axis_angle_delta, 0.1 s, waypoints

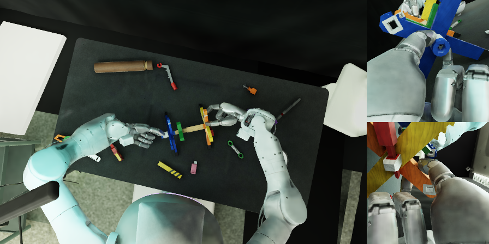R 452 -71 112, -54 82 -22, -68 -27 68, 23, tips -48 -80 197, -46 -112 198, -27 -79 96, -7 -82 91, 12 -87 82. L 363 92 92, -8 -96 25, -33 -21 -92, 20, tips -49 80 193, -49 112 194, -26 78 96, -7 82 92, 11 86 82. Camera 381 10 1287, 4 1 -100, 16 -99 0

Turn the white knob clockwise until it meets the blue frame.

right position: 0.0 0.0 0.0; rotation: 0.22 0.89 -0.39 0.4; gripper: 0.0; thumb: 0.0 0.0 0.0; index: 0.0 0.1 0.0; ring: 0.0 0.0 0.0
left position: 0.1 0.0 0.1; rotation: 0.36 -0.93 -0.03 12.2; gripper: 0.0; middle: 0.0 0.0 0.0; ring: 0.0 0.0 0.0
